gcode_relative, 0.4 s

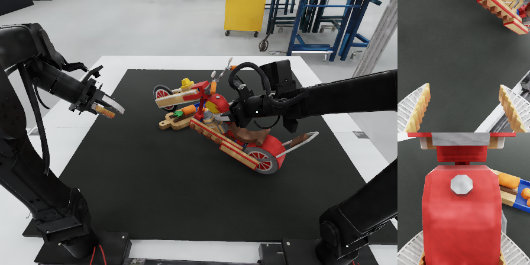R 335 -48 191, 46 75 -48, 86 -50 4, 42. L 266 253 235, 21 -67 -71, -41 -72 56, 60. Camera -195 -3 566, 75 4 -66, 4 -100 -1

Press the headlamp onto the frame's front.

T1 G91 G1 X-19.1 Y10.8 Z-9.8 A-1.8 B1.6 C8.0 S0.5
T2 G91 G1 X0.0 Y0.0 Z0.0 A0.0 B0.0 C0.2 S59.7
